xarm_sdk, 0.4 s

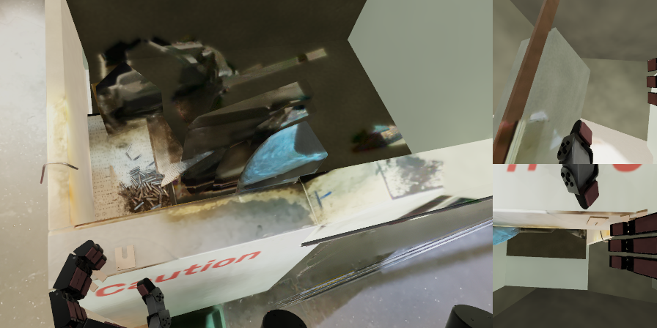R 456 -33 10, 56 27 -78, 64 45 62, 73, tips -27 90 163, -10 165 189, -16 188 165, -15 209 138. L 355 488 87, 79 1 -61, -61 -2 -79, 122, tips -34 -91 164, 69 -223 214, 64 -250 188, 61 -267 155. Camera 289 -115 700, 44 -25 -86, -26 -95 14
right.set_servo_cartesian([456.4, -33.0, 9.9, 141.8, 4.3, 121.7])
right.set_gripper_position(530)
right.move_thumb(-27.1, 89.9, 163.1)
right.move_index(-9.8, 164.8, 189.3)
right.move_middle(-16.4, 188.3, 165.3)
right.move_ring(-15.2, 208.8, 138.1)
left.set_servo_cartesian([354.7, 487.9, 87.2, -127.6, -0.8, -89.0])
left.set_gripper_position(850)
left.move_thumb(-34.4, -91.0, 164.0)
left.move_index(69.4, -222.8, 214.1)
left.move_middle(64.5, -249.8, 188.4)
left.move_ring(61.0, -266.7, 155.0)

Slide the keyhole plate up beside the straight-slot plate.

right.set_servo_cartesian([456.1, -37.2, 8.9, 141.9, 4.3, 122.2])
right.set_gripper_position(524)
right.move_thumb(-27.6, 89.8, 163.2)
right.move_index(-10.0, 164.6, 189.1)
right.move_middle(-16.7, 188.1, 165.1)
right.move_ring(-15.5, 208.6, 137.9)
left.move_thumb(-34.3, -91.1, 164.0)
left.move_index(68.7, -222.7, 214.0)
left.move_middle(63.9, -249.6, 188.4)
left.move_ring(60.7, -266.7, 155.0)
